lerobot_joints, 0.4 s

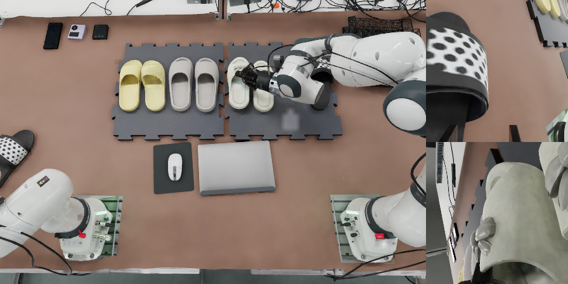R joints 27 33 10 -113 150 149 -73, 569 -64 119, 53 73 -42, -32 -29 -90, 4. L joints 49 44 35 -97 -36 78 108, 192 934 106, 17 -78 -60, -27 -62 73, 51. Camera -44 24 1036, 32 2 -95, 0 -100 -2
{"right_j1.pos": 27.4, "right_j2.pos": 32.6, "right_j3.pos": 9.9, "right_j4.pos": -112.9, "right_j5.pos": 149.8, "right_j6.pos": 149.0, "right_j7.pos": -72.7, "right_grip.pos": 5, "left_j1.pos": 48.6, "left_j2.pos": 44.4, "left_j3.pos": 34.8, "left_j4.pos": -97.2, "left_j5.pos": -36.4, "left_j6.pos": 78.4, "left_j7.pos": 107.5, "left_grip.pos": 58}

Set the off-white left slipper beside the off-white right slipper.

{"right_j1.pos": 28.2, "right_j2.pos": 32.8, "right_j3.pos": 9.4, "right_j4.pos": -112.8, "right_j5.pos": 150.5, "right_j6.pos": 149.6, "right_j7.pos": -73.2, "right_grip.pos": 0, "left_j1.pos": 48.6, "left_j2.pos": 44.4, "left_j3.pos": 34.8, "left_j4.pos": -97.2, "left_j5.pos": -36.4, "left_j6.pos": 78.4, "left_j7.pos": 107.5, "left_grip.pos": 58}
